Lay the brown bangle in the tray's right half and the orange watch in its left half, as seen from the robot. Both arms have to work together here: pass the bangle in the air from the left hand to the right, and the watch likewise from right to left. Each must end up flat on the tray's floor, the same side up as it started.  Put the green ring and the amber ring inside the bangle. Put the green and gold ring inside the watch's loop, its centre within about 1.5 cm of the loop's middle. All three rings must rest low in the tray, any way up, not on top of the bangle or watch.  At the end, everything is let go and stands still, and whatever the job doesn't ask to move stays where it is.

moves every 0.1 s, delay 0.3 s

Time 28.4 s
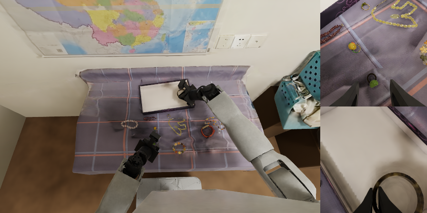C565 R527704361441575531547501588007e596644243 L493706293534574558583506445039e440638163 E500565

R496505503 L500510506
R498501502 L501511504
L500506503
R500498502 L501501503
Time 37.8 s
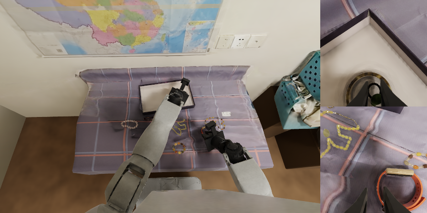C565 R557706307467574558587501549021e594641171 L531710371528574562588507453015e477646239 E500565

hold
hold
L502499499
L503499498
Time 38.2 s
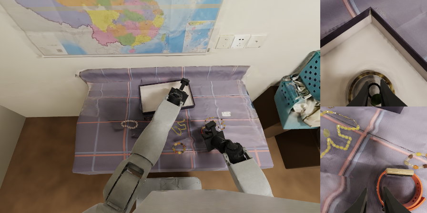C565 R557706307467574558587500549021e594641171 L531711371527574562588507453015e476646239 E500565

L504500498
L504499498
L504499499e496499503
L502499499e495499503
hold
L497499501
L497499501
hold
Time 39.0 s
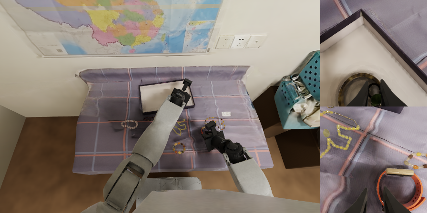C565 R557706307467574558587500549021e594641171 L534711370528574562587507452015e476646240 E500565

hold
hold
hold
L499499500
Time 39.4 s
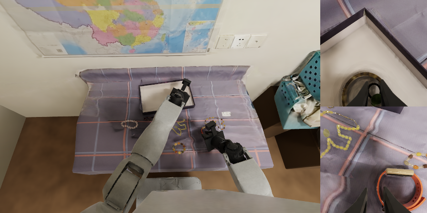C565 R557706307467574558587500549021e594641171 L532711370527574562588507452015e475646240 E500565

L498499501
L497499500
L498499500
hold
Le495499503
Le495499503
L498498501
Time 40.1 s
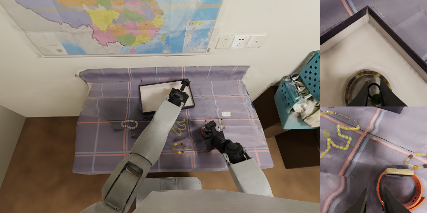C565 R557706307467574558587500549021e594641171 L531711370527574562588508452015e474646240 E500565

L500498501
L502499500
hold
hold
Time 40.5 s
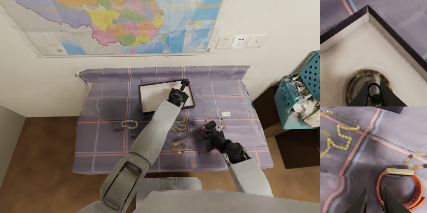C565 R557706307467574558587500549021e594641171 L531711371527574562588508452015e473646240 E500565

hold
hold
L500499500499500500514
L500499500500500500507
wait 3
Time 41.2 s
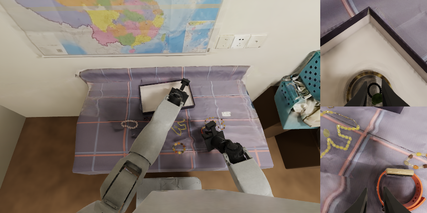C565 R557706307467574558587500549021e594641171 L531711371527574562588507453024e473646240 E500565

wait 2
R501505503 L498488496
R502511505500499500500 L496476492
R501514506 L489462481500503500500
R499514505 L484456473499506500500
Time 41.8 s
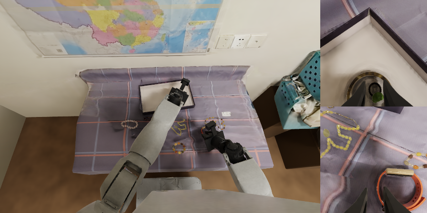C565 R557707308467574558587500549021e594641172 L531708370527574562588508453022e471647238 E500565

R497509504 L472462462498517500500
R498505503 L463470455498525500500
R499501502501500500495 L454473446498532500500e387483496
R499500501501500500495 L446468438498537501500e373471499
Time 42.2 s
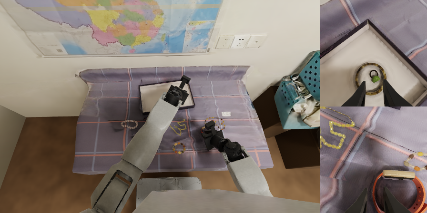C565 R557712309467574558587500549021e594642174 L527693361535573558582506443022e458648233 E500565

R499500500500499500490 L442461427497543500500e364459501
R499501499500499500492 L438455417496549500500e358446502
R499500499500500500494 L430450408496554500500e354434502
R499500500500500500495 L422446398495559500500e352422501
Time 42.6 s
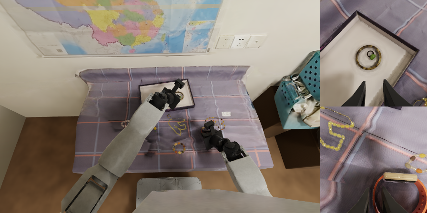C565 R557712310467574559587500549010e593642175 L519688350548574547567504426022e437645232 E500565

R499487499500500500495 L429453394495560501500e366423502
R499474499500500500495 L437460391494561501500e381425503
R487464498500492500495 L455474403494553502500e409440504
R476465495500484500495 L472488418495543503500e436456504
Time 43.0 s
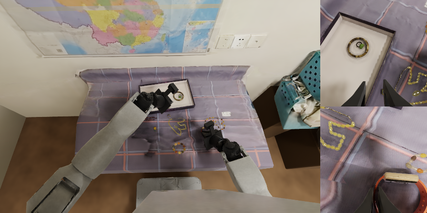C565 R556710310467574559587500549006e595642175 L511681339561573533544504410022e417637232 E500565

R466475493500475499505 L480497438496531503500e458469503
R460481496501471499500 L487505464498518503500e479483502
R458482498502469499500 L496508493500505502500
R460482501503470498500 L506509503
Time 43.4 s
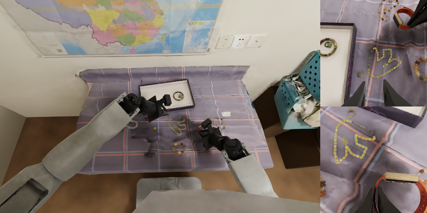C565 R546700306455574550576502565006e602641178 L506677318568573505508499400022e403629232 E500565

R459483500502470498500 L507504501
R460483501502472499500 L504501500
R475487504502481500500
R475488504502482500500
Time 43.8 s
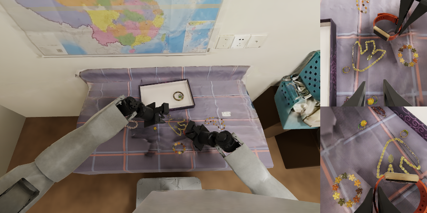C565 R527695301439574526541501591006e614640193 L506680315567574501503498400022e400627232 E500565

R485492503501488499500
R477492500500484499500
R485491504502489500500
R481490502501488501500
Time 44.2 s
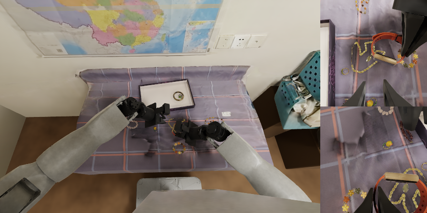C565 R516692299434574509515501599006e617641207 L506681315567574501503498400022e400627233 E500565

R483491504501489500500
R486494500500492500500
R494494505
R500497504
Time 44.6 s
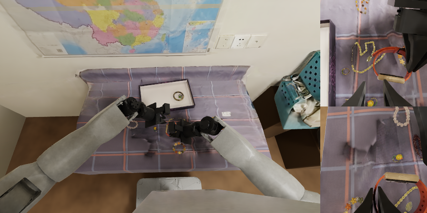C565 R510690298433575498499501600006e617641216 L506681316567574501503499400022e400627233 E500565

hold
hold
hold
hold
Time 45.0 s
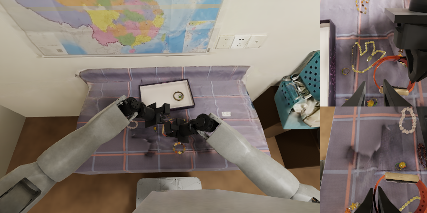C565 R508688299433574497496500600006e616641219 L506681316567574501503499400022e401628233 E500565

L505509500
L511518500
L513521499
L514518498
L508509499500501499478
L502504500500500500478
L500500500501500500491
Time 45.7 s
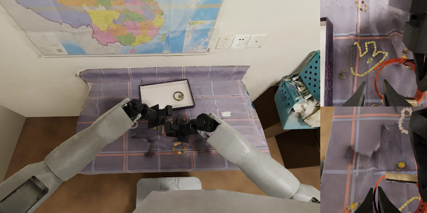C565 R508688300433574498497500600006e616641219 L510688316567574501503499400016e404630233 E500565

L499499499500500500492
L499499500500500500492
L500499500500500500493
hold
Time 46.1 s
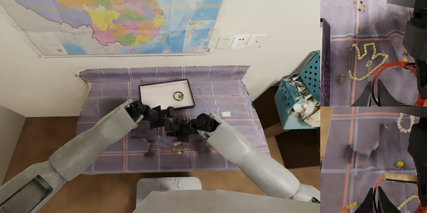C565 R508689300433575498497499600006e616641219 L511689316567574501502499400008e405631234 E500565

hold
hold
hold
R500499499500500500514
R500499500500500500514
R500499500500500500510
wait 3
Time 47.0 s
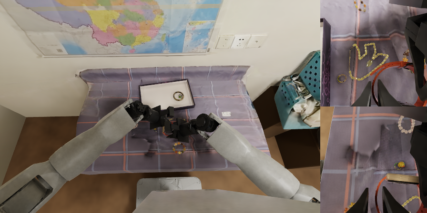C565 R508688299433574498497500600019e616641219 L511689316567574501502499400008e405631234 E500565

R507488501
R513477501
R532479501 L488500501
R549490503 L477500502
R535510504499510499521 L466502513500493501493
R511523507497519499521 L461504524500487501493
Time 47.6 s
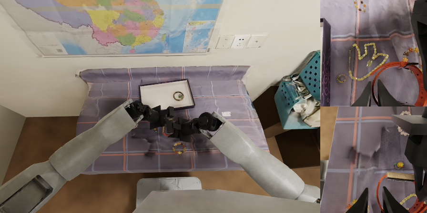C565 R515681300432573498496499600019e620639217 L510689316567574501502500400008e404630233 E500565

R475525506496526502513 L469507539500479500493
R456523503495528504500 L478510545499474500493
R452520511496531504500 L487510549498472500493
R452521516496534503500e409524464 L494509548498473499493
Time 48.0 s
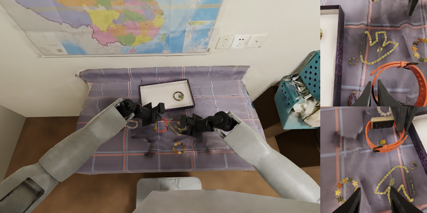C565 R521688305435575512518500598039e619640211 L497689325566574512518501402008e403629231 E500565

R455524517496536502500e400519462 L495508551499473498493
R455527516495538502500e389513459 L493508553500472498493e547523502
R457531513495530502500e403509471 L494510545499473499493e548522501
R460536513496522502500e417506483 L499512537499475498493
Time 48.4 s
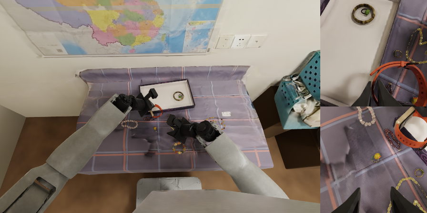C565 R507693310439573531549504587039e597647200 L489693350553575540559501419008e415636231 E500565

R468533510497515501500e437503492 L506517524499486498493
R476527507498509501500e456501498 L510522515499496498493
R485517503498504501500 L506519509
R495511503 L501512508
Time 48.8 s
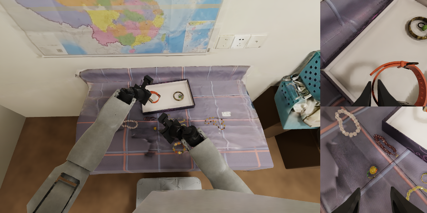C565 R499702313446574541565506575039e580650195 L486697364541574553579501439008e427642233 E500565

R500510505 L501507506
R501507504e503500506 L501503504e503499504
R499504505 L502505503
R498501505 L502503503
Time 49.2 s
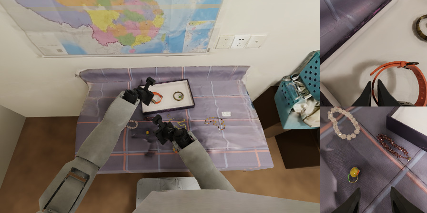C565 R494709313447574541568509573039e572650195 L487704366541575552579500438008e432643236 E500565

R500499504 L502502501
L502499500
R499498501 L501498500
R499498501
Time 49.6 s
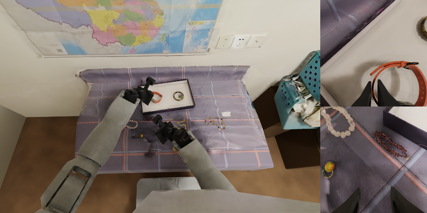C565 R494710314447574541568508573039e572650196 L488705367541575552579500439008e433643237 E500565

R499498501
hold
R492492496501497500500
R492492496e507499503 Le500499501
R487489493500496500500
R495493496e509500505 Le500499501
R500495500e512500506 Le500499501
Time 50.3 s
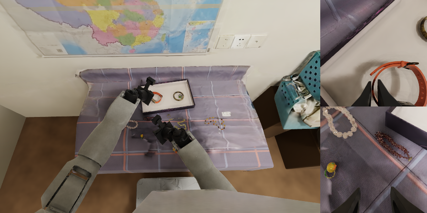C565 R491708312445573541566508575039e573650197 L488705367541575553579500439008e433643237 E500565

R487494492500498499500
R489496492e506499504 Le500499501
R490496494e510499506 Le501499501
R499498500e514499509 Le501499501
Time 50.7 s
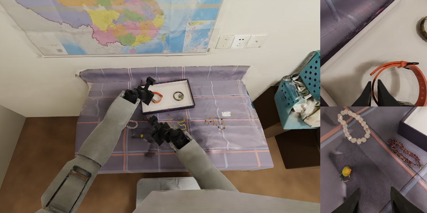C565 R488707310445574539564508576039e576650199 L488705367541575552579500439008e433643237 E500565

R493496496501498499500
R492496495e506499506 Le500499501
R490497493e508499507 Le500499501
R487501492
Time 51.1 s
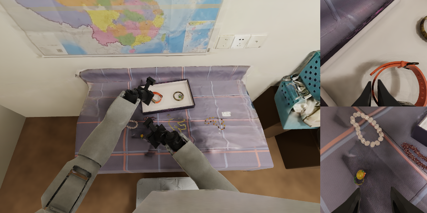C565 R484705308444574538563507578039e578651200 L488705367541575552579500439008e433643237 E500565

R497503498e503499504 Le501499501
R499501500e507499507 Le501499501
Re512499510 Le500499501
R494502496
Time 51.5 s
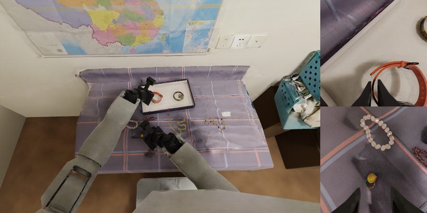C565 R480705305443573537562508578039e581651203 L488705367541575552579500439008e433643237 E500565

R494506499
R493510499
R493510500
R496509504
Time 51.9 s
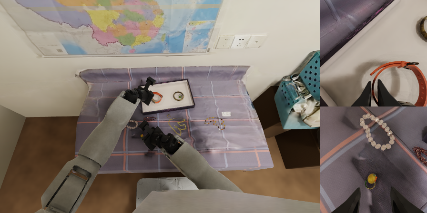C565 R478707304444574537562508578039e581651204 L488705367541575552579500439008e433643237 E500565

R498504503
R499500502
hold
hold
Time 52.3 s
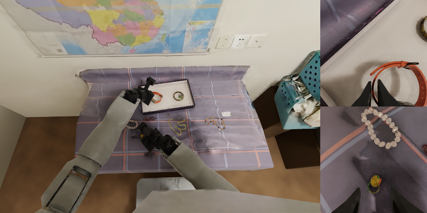C565 R477711304444574537562508578039e580651205 L488705367541575552579500439008e433643237 E500565

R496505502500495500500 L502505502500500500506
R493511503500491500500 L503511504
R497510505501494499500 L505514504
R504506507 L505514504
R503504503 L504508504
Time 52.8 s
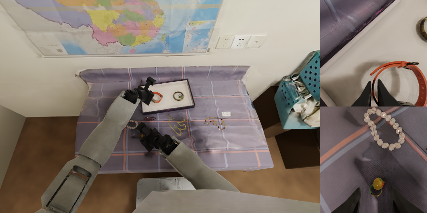C565 R473712304440573532556509583039e580651208 L488708368541574553579500438008e434643238 E500565

R500504501 L503504503
R500504500 L501501502
R500504500 L502501502
R499502500500500500495 L501501501500500500514
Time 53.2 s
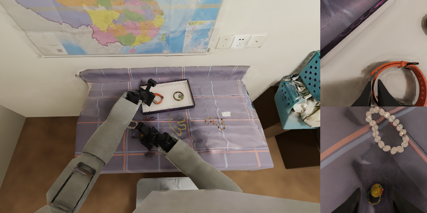C565 R474714305441574533556508583039e580651211 L489711368541574552579499438008e436643239 E500565

R500501500500500500495 L501501501500500500512
R500501499500500500492 L500500500500500500508
R501501499499500500492
R501501499499500500492
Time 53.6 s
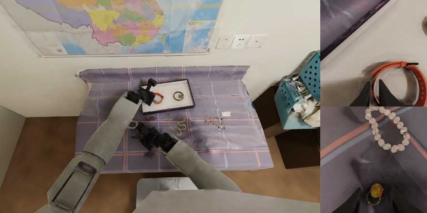C565 R474715306441574533556507583034e580651211 L489711369542574553579499438019e436643240 E500565

R501501500500500499492
R501501500500500499492
R502501500500500499492
R502501501500501499492
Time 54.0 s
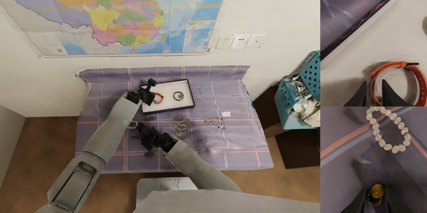C565 R474715305440573533555508583023e579651211 L489711369542574553579499438019e436643240 E500565

R501500501500501500493
R501500500500500500494
R501500500500500500495
R500500500500500500495
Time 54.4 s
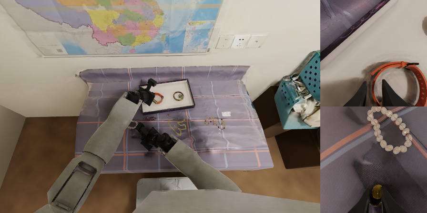C565 R473714305440573533555508583015e579651211 L489711369542574553579499438019e436643240 E500565

R500500499500500500506
hold
hold
hold
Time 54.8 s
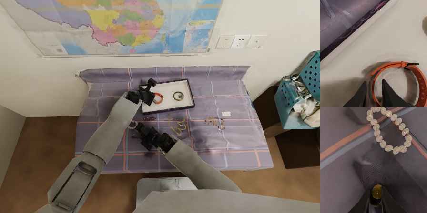C565 R473714305440573533555508583015e579651211 L489711369542574553579499438019e436643240 E500565

R503488498 L497488497
R507477496 L494476493
R517462499 L487460484500502500500
R523454502500501501500 L477454476500502500500
R533466521500505501500 L464460464501506500500
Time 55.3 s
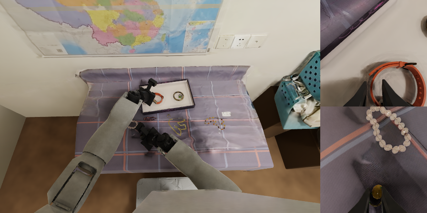C565 R475712305441574533556507583015e581651210 L491708367542574552578499438019e433642238 E500565

R537480538500509501500 L459470453502509499500
R540492546499510501500 L457477448502511499500
R537493548500509501500 L458481446501511499500e442474458
R536492551500508501500 L465482457501508499500e454476466
